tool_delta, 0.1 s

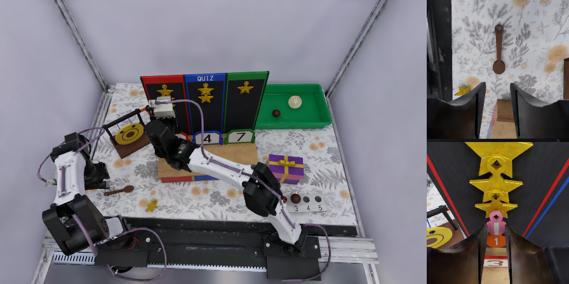R -155 721 540, -7 12 99, 100 -3 7, 25. L -399 885 344, -14 99 -4, -23 1 97, 36. Camera 999, 0 86 51, 100 -1 0

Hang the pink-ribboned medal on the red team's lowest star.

R494500505500499500489 L500500500500500500499
